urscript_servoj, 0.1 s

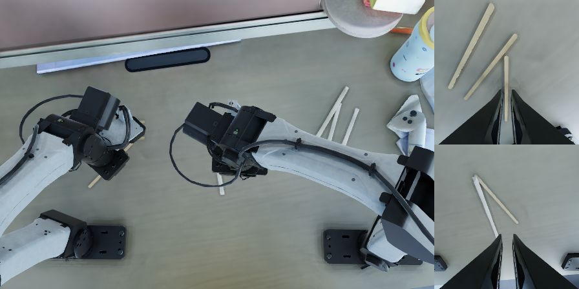R joints 61 102 74 -60 1 63, 161 -26 76, 3 2 -100, -4 -100 -2, 19. L joints -19 73 34 -46 0 22, 180 248 23, 7 -2 -100, -65 -76 -4, 16. Camera 1 -1 856, 25 2 -97, 2 -100 -2
servoj([1.0664, 1.7730, 1.2875, -1.0513, 0.0186, 1.1039]) # right
rq_move(205) # right
servoj([-0.3348, 1.2807, 0.5949, -0.8103, -0.0060, 0.3791]) # left
rq_move(213) # left

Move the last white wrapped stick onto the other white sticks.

servoj([1.1487, 1.8788, 1.3758, -1.0454, 0.0115, 1.1144]) # right
rq_move(204) # right
servoj([-0.3358, 1.2938, 0.5824, -0.8219, 0.0139, 0.3859]) # left
rq_move(215) # left
